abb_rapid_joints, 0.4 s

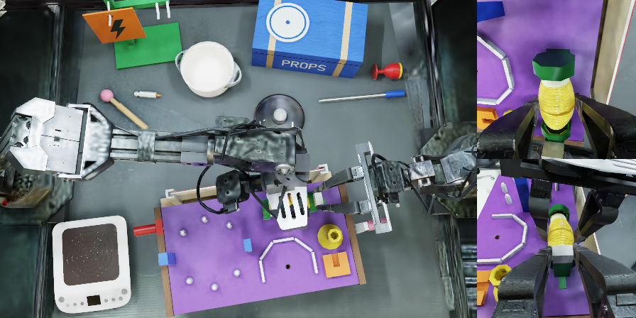R joints 17 -27 67 24 -23 -18, -72 -127 178, -14 93 -34, 99 14 -1, 22. L joints -3 35 -33 -11 81 168, -78 -77 145, -20 -9 -98, 97 14 -21, 38. Camera -163 12 949, 21 1 -98, -2 -100 -1
T_ROB_R: MoveAbsJ [16.5,-26.9,67.1,23.7,-22.8,-18.1], vmax, fine, tool0;
T_ROB_R: g_MoveTo 22.0;
T_ROB_L: MoveAbsJ [-3.3,35.2,-33.4,-11.5,81.3,168.3], vmax, fine, tool0;
T_ROB_L: g_MoveTo 37.6;

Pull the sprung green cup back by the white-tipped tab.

T_ROB_R: MoveAbsJ [16.4,-26.9,67.1,23.2,-23.0,-17.8], vmax, fine, tool0;
T_ROB_R: g_MoveTo 17.4;
T_ROB_L: MoveAbsJ [-3.4,35.2,-33.9,-11.5,82.9,168.4], vmax, fine, tool0;
T_ROB_L: g_MoveTo 0.0;
